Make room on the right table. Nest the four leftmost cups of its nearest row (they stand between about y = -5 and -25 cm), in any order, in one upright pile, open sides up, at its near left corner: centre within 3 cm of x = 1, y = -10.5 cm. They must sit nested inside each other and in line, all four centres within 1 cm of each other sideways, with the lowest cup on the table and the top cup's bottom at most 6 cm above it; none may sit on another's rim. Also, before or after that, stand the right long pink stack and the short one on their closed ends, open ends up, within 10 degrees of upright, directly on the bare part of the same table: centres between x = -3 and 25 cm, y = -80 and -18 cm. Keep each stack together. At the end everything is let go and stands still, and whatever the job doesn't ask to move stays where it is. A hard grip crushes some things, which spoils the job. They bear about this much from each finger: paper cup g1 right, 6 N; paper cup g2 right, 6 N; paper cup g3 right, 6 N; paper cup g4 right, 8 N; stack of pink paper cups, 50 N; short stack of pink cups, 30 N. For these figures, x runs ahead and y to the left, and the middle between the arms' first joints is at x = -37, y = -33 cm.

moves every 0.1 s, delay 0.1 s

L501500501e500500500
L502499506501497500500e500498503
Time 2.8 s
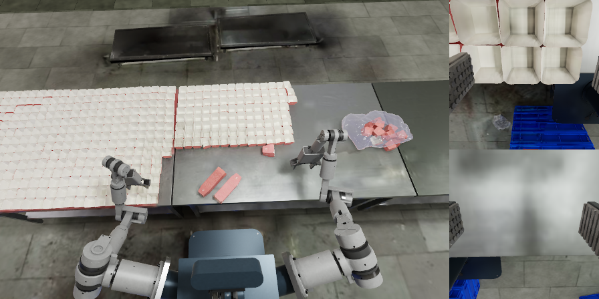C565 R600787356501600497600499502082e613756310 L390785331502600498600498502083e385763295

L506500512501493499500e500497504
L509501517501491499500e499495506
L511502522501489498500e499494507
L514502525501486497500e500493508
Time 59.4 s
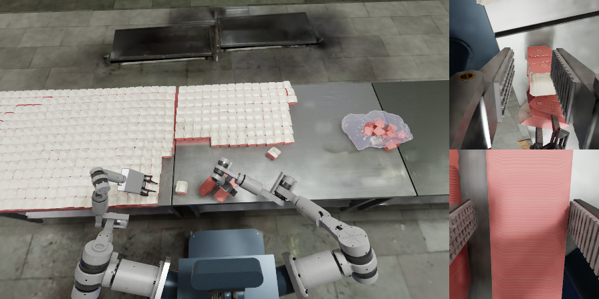C565 R501807336514598515575499434068e558745309 L412776329535593510513485598029e365761287

R503507504
R502508502
R501507501
R501507501e505495507
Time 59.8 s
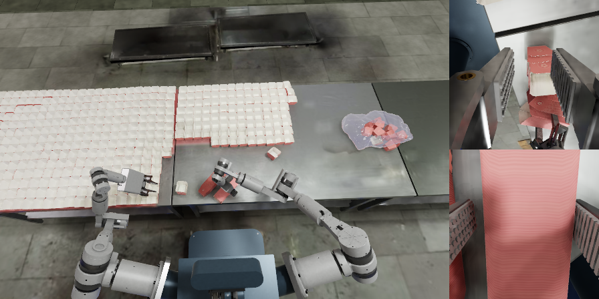C565 R502810337514598515575500434068e560744311 L412776329535593510513485598029e365761287

R501506501e506493509
R503505502
R502504501
R501502500500500500484
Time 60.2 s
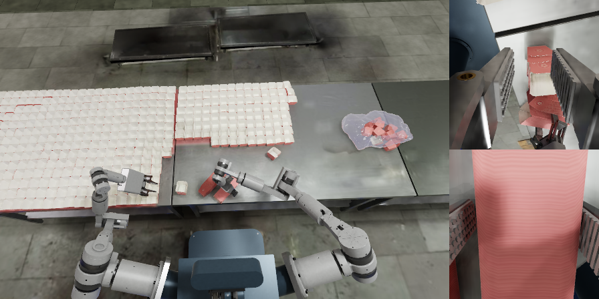C565 R502813337514598515575500434068e562743313 L412776329535593510513485598029e365761287

R500500500500500500484e502497504
R500500500500500500488e502496504
hold
hold
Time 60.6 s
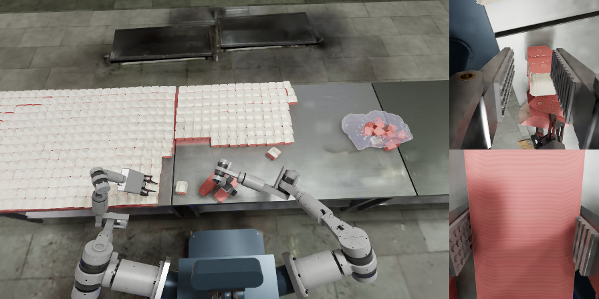C565 R503813337514598515575499434054e562742314 L412776329535593510513485598029e365761287

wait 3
R500495500
R500490500
R500488500
R500488500
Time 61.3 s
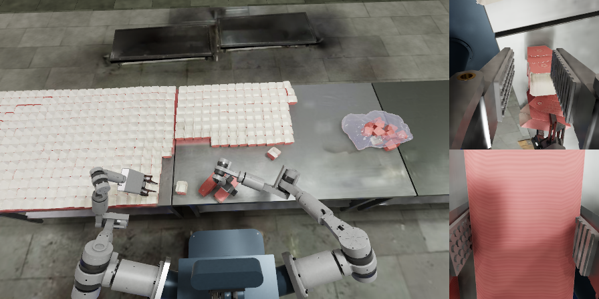C565 R503811337514598515575499434054e562741315 L412776329535593510513485598029e365761287

R500494501e502491507
Re502493506
hold
hold
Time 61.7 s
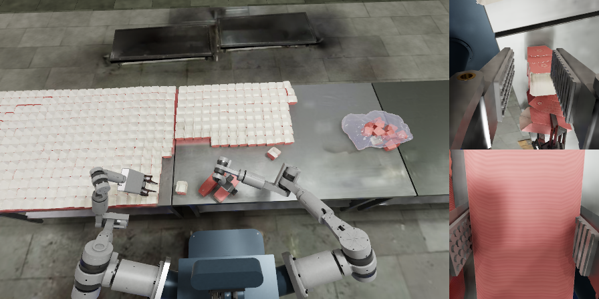C565 R503808337514598515575499434054e562739316 L412776329535593510513485598029e365761287

hold
hold
hold
R499497500496502506500
R499495499492504513500
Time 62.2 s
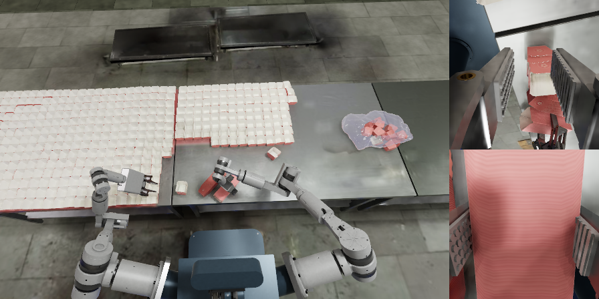C565 R502808337512598513575500433054e564739317 L412776329535593510513485598029e365761287

R501493500492505514500
R502491500492505514500
R500489500491505514500e531506505
R502489500491505514500e530506503
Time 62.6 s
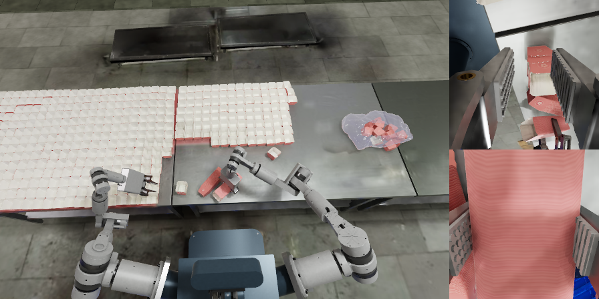C565 R502804336492600500569505428054e575744318 L412776329535593510513485598029e365761287

R502489501492505514500
R501489501491506514500
R501490500491505514500
R500490500491505514500
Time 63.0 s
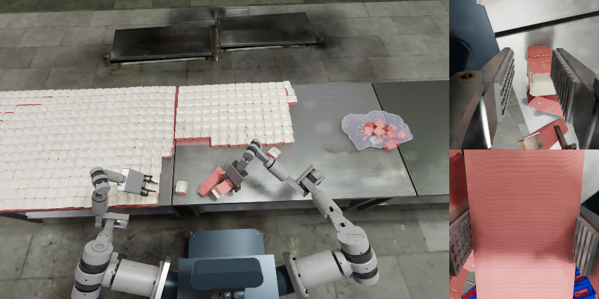C565 R501799336470595487562509422054e587748318 L412776329535593510513485598029e365761287

R500492499491505514500
R501492499491505514500
R501493499491506514500
R500494500491506514500
